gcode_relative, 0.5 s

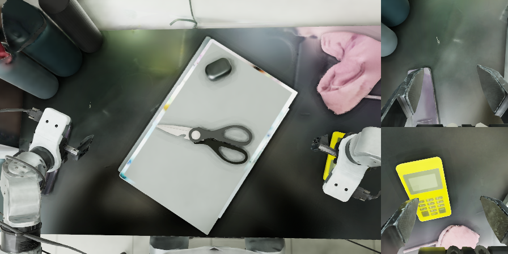R 219 -245 47, 1 10 -100, 42 90 9, 81. L 266 291 65, 56 -24 -80, -42 -91 -2, 67. Camera 154 -4 847, 15 6 -99, 1 -100 -6

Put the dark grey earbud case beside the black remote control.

T1 G91 G1 X9.2 Y70.9 Z7.7 A10.6 B6.7 C-17.9 S73.5
T2 G91 G1 X60.4 Y-118.6 Z17.3 A0.6 B0.3 C-15.9 S67.7
